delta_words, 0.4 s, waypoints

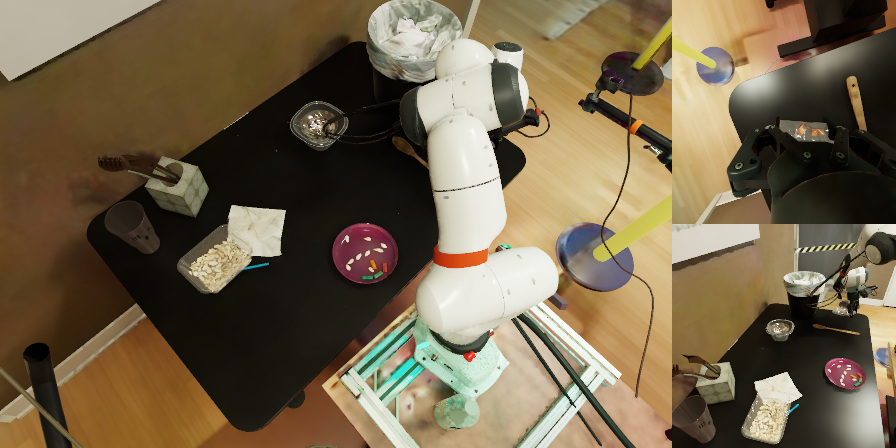R 468 1092 820, 10 97 -22, -91 0 -41, 76. Camera 1152, 0 89 46, 100 0 0

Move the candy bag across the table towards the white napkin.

R left 18 up 54 near 7 tipaway 0 close 16
